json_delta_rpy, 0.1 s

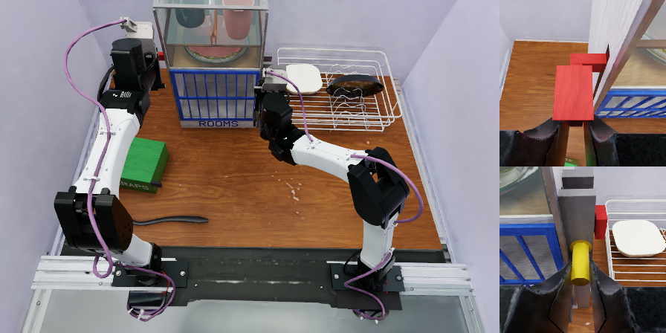R 489 -4 236, 100 3 0, 3 -100 0, 16. L 467 304 300, 94 3 -35, 3 -100 0, 12. Camera -168 68 934, 49 -3 -87, 1 -100 5

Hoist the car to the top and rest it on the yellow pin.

{"right": {"grip": 0.00}, "left": {"position": {"x": -0.9, "y": -0.6, "z": -9.0}, "rotation": {"roll": -0.1, "pitch": -0.1, "yaw": 0.1}, "grip": 0.00}}
